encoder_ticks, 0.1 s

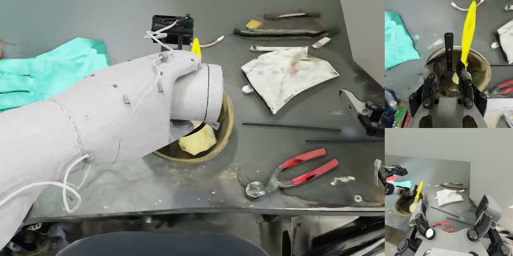R joints -81 -43 121 -130 -27 1 63, 459 -352 259, 94 24 -25, 25 -97 1, 120. L joints 140 100 -137 -71 -83 43 -23, 523 -58 85, 44 -2 -90, -5 -100 0, 33. Camera 147 -7 875, 36 -9 -93, -4 -100 8
1131,1563,3425,567,1743,2061,2761,120,3637,3189,491,1240,1100,2540,1783,33

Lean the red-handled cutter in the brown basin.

1131,1563,3425,567,1743,2061,2761,120,3612,3183,485,1230,1101,2544,1768,34
